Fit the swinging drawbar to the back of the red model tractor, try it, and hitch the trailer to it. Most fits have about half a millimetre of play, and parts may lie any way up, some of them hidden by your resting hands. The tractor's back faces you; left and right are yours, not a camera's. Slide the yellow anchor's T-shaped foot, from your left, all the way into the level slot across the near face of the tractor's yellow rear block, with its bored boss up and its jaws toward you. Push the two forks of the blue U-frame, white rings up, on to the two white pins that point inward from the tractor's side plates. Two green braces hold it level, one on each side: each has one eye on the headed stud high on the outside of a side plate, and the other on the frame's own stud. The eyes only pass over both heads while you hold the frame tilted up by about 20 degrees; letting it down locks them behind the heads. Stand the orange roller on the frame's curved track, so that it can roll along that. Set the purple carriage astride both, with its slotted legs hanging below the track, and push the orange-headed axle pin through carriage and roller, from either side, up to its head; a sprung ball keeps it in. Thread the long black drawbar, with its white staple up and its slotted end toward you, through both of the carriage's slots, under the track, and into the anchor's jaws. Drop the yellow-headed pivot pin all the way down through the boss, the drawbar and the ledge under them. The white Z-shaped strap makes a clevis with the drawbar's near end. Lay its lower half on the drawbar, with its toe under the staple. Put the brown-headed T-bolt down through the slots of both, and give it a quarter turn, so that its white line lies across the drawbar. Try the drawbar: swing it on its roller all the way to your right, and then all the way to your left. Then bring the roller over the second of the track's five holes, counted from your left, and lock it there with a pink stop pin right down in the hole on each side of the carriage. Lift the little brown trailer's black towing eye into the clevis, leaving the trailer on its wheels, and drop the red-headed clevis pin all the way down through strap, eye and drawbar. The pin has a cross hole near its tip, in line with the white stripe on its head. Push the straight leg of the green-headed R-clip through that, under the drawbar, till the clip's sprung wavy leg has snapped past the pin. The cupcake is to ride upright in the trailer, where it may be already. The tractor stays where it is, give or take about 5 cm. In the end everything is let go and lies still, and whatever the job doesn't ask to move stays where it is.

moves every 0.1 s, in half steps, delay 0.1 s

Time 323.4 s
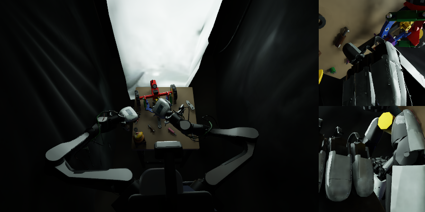C561 R507747385469593517572535441015 L461767367536590475563496578037

R480496551517500475490
R480494551517500472490
R481494552516500470490
R480498551514500472490
R481502552514502472490
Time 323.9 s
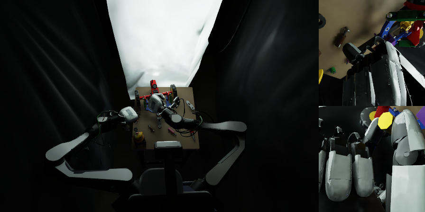C561 R505748399497595532581521445015 L461767367536590475563496578037

R483510551513502470490
R484518549513502470490
R483524545514502472490
R485524537513502476490
R487520530512500480490
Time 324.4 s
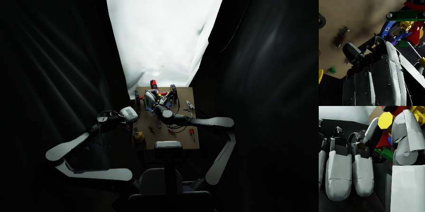C561 R503751410519589542583509446015 L461767367536590475563496578037

R490510518507500490490
R493508515504502493490
R496508516506502492490
R496508516506502492490
R496508513506500492490
